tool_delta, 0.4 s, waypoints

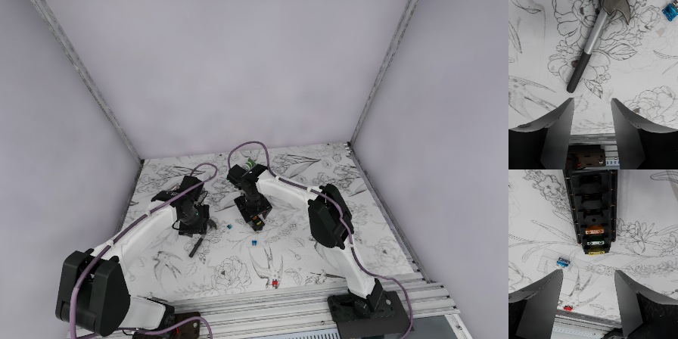R -11 749 404, -6 99 11, 86 -1 51, 57. L -226 721 336, -1 96 27, 100 0 1, 39. Camera 824, -2 75 66, 100 3 0

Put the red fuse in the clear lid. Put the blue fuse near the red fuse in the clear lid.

R369465459495504538488 L544571532488491558501
